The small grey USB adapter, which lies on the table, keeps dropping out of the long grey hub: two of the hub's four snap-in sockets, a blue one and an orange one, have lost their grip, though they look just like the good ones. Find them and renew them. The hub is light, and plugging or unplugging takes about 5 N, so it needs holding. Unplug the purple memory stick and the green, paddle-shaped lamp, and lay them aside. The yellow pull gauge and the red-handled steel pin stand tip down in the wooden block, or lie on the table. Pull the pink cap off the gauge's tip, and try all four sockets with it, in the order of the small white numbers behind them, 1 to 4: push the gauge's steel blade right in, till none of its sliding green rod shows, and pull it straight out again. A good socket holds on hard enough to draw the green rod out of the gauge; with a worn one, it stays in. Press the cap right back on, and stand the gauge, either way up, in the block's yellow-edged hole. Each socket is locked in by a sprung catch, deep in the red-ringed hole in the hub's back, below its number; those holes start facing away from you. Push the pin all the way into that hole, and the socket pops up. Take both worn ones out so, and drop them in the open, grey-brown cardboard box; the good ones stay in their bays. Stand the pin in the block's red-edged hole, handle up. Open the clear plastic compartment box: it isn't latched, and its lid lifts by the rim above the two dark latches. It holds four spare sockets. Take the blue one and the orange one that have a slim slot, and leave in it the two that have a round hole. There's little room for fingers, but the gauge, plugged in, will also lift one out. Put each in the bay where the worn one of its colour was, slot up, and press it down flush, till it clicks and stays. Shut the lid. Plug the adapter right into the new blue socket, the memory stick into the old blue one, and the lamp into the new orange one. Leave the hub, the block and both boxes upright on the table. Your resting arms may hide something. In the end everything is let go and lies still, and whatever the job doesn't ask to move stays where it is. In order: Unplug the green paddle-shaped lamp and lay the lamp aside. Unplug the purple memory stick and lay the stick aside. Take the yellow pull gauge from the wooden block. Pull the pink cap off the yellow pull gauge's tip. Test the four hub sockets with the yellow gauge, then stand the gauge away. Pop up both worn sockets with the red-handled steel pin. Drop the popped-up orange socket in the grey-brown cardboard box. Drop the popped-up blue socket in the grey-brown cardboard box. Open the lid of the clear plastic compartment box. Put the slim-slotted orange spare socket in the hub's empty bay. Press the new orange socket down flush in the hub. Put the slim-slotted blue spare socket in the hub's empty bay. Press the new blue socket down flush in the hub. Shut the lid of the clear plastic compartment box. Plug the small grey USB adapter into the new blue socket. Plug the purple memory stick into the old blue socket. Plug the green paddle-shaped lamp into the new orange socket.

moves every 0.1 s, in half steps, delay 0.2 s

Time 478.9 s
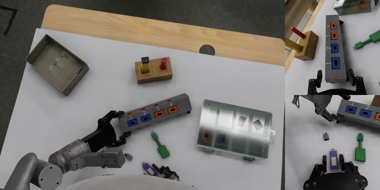C575 R512732255438550561570500572029e612647233 L494725287568549554528550418059e430658183

R510480512498496498500 L494472479
R509484525498494498500 L497480482
R510482553499490496500 L499490492
R509476570499484496500 L499498496
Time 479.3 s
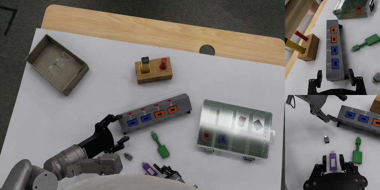C575 R513727255436551558568500574029e617642230 L493720284568549554528550418059e429654179

R514462597501478496500e529442513
R519454612501474494500e527436513
R528444629501472494500
R527438635501468494500
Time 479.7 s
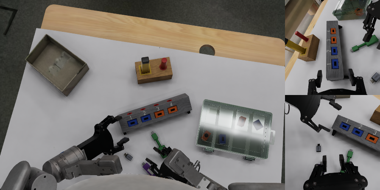C575 R514723268430554546556501583029e621633233 L493719283568549554528550418059e429653178

R531434645503468493505
R526434642505466493505
R516446621505468495500e477478551
R508458600503474495500e472492548
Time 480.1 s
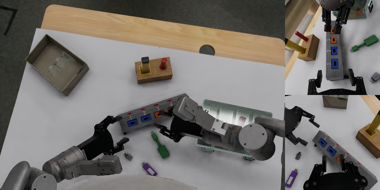C575 R518712291423558526534502594031e622622241 L493719283568549554528550418059e429653178

R500472579501476496500
R495474574502476498500
R489480563502478500500
R488488553502482498500
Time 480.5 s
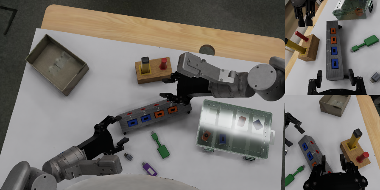C575 R521705309421560511514501599033e616619251 L493719283568549554528550418059e429653178

R484494546502482498500
R480494544502482500500
R475498543502480500500
R473502542502480500500
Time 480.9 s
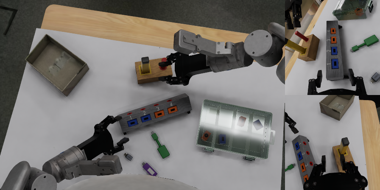C575 R519703319421561500500500600033e606620261 L493719283568549554528550418059e429653178

R472506534500484500500
R474506525500486500500
R481506516500490500500
R484504511500494500500
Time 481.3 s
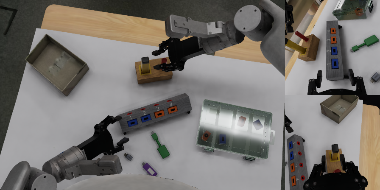C575 R515703326422561490487500599033e594623269 L493719283568549554528550418059e429653178

R491502504
R494500501
hold
hold
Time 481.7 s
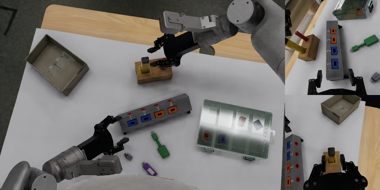C575 R513704328423562487483500599033e588624271 L493719283568549554528550418059e429653178

R489506496
R478514492
R476518492
R480518491
R485516495
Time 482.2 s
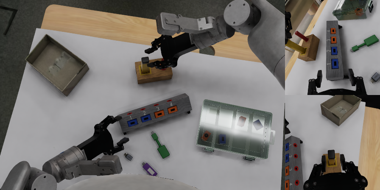C575 R510705328422561487483500599033e587625271 L493719283568549554528550418059e429653178

R487514496
R491510498500500500492
R493508497500500500492
R498506498500500500493
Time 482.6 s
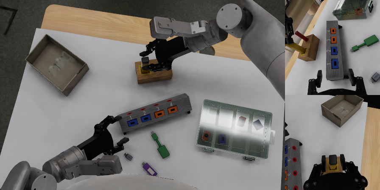C575 R507708327422561487483500599032e585627272 L493719283568549554528550418059e429653178

hold
R500502500500500498475
R500502500500500498475
R500500500502500500486
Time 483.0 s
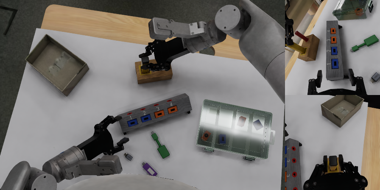C575 R507708327422561487483500599021e585627272 L493719283568549554528550418059e429653178

R500500500502500500486
R502500500500500500486
hold
hold
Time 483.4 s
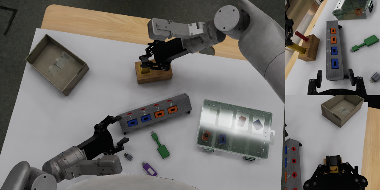C575 R506708327422561487483499599016e585627272 L493719283568549554528550418059e429653178

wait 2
R500490500 L489498506496498499500
R500478500 L478496512489496498500
R502458502 L464494527484492493500
R503446504 L456494537480490490500
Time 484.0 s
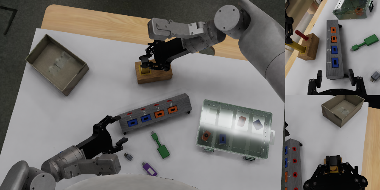C575 R506708326422561486483500599016e586626272 L492719283568551553529548417059e428653179

R503446506 L453502543480488490500
R503454506 L460504548482486489500
R498466502 L471512554482486489479
R494474501502504502490 L480518559483484487479
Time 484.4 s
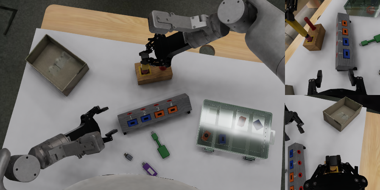C575 R507699326422561486483500598016e590621271 L484719290568553551539533414059e427657184

R481484495502508502490 L488526565483482485485
R470490491501512504490 L493532571478482482500
R458496483501514504490 L496528564481486483500
R454504480500516502490 L496522554483490485500
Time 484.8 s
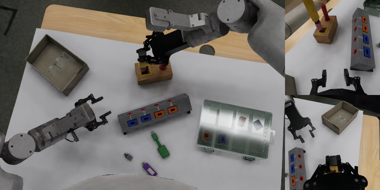C575 R504695326421561490487499599016e593619271 L480724301567554551551516416039e428663192

R457520475498518500490 L498516533488494488500
R461532475498522498490 L498510523493494493500
R465544476497524496490 L502506510495498497500
R465548476498522498490 L503500504
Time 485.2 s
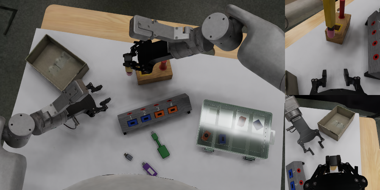C575 R495697323420561501500498600016e595620269 L478728310569553549557502418039e431668202

R476540482498516500490e501538486
R481528487498512500490e500534488
R491512496498508500490
R497504496
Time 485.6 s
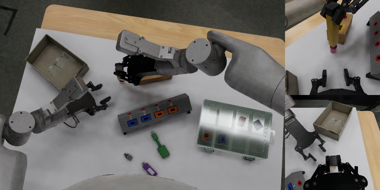C575 R489705320422562512514499599016e596625267 L479728311569553549558501418039e431669203

hold
hold
R500506500 L510502508500500500490
R500512500 L519504515500500500490
R500516500 L535508524500500500493
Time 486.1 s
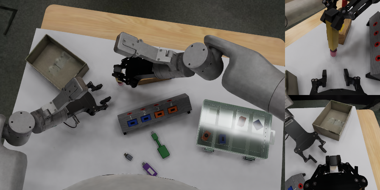C575 R488706319422562513516500599016e595627266 L479729311569553549558500418037e431669203

R500518500 L544510530
R500512500 L544508530
R500506498 L540508529
L528508519
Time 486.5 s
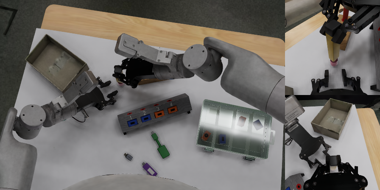C575 R488709320422562513517500599016e595629266 L485730316569554549558500418029e434671208

L521506514
L514508510
L514508510
L509506506e491500508
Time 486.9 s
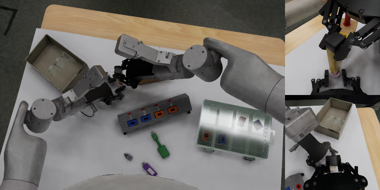C575 R488709320422562513517500599016e595629266 L490732319569554549558500418029e436673212

L509502502e489498506
hold
hold
L500500502500498500471
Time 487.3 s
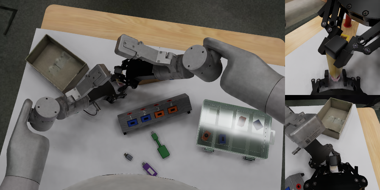C575 R488709320422562513517500599016e595629266 L492733320569553549558500418029e436673213

L500500502500498500471
L502500500500500498483
L502500500502500498484
L500498500502500500484
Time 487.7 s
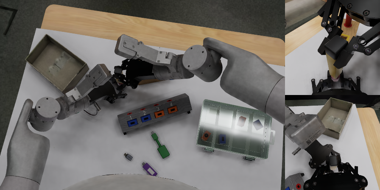C575 R488709320422562513516500599016e595629266 L492733321569554549558500419017e436673213

hold
hold
hold
hold
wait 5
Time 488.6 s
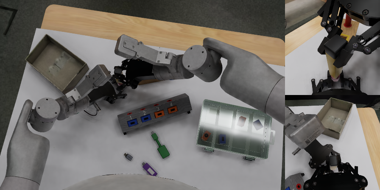C575 R488709319422562513516500599016e595629266 L492733320569553550558500419017e436673213

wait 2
R500490500
R500480500
R500472500
R498470500 L498504500
R498470500 L498504500
R498468498
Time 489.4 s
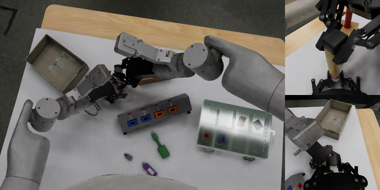C575 R489706320423562513517500599016e596627266 L492732321569553550558501419017e436673213

R500470498
R499472496502498502490
R504482491506496501490 L500502498498500500522
R507488484508494501490 L500500498498500500522e488498502
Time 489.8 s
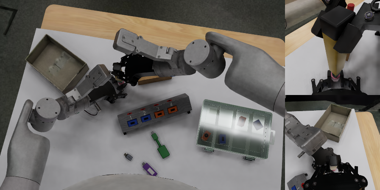C575 R488701319422562513516500599016e598625266 L492733321569553550558500419017e436673213

R514492467512490500490 L502500500500502500518e486498503
R520490454516486499490 L502498500
R528484434522478500490
R532478421529474501490e557488455
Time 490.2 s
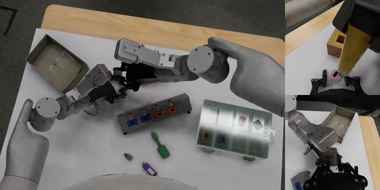C575 R489699313421561512510493599016e602623264 L492733321569553549558500419037e434673214

R535478416529474501490e558488449 L492492491
R533478415527474501490 L483486485
R533486415529474501490 L469480475502500502500
R533488417529476503490 L464474470504502501500
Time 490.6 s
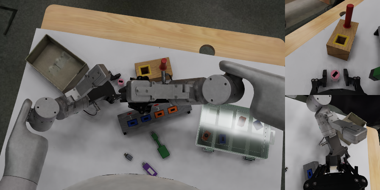C575 R495695297419558508491474596016e611620256 L491732320569553549558500418037e433672213

R531500425523480504490 L466470458511510506500
R526510434517484505490 L469470451516514509500
R518520446513490506490e521514459 L474466438521516512500
R516526452511492506490e516520465 L479462429521518512500
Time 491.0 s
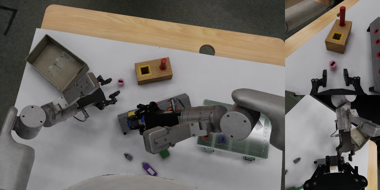C575 R501694281417555505476455586016e619618247 L485726314570552549554507416037e428669205

R510522466505496505490 L492464426519516513500
R506518477502498502490 L501468429519512513500
R502510489 L516476434516510511525
R501502496 L521486437514508512525
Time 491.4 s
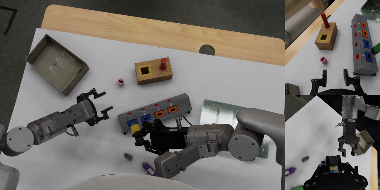C575 R503698273415552505473449581016e622620242 L482718301571550549543524413037e422661194

L531494446516508511517
L537502448516508509500
L539512458514508510500
L540520464514508510500
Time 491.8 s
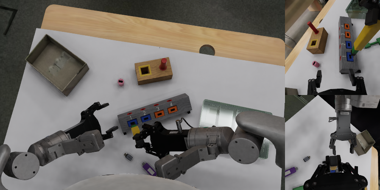C575 R503699272415552505473448581016e622620241 L486716290569550552535539415061e422655184

L532518478512506508500
L521518484507504505500
L511508494
L505504495
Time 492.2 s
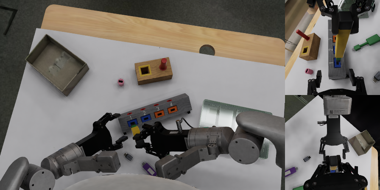C575 R503699272415552505473448581016e622620241 L493719284568550553528549418062e424653181

L502500500
hold
L503508504
L504516509
L505522515
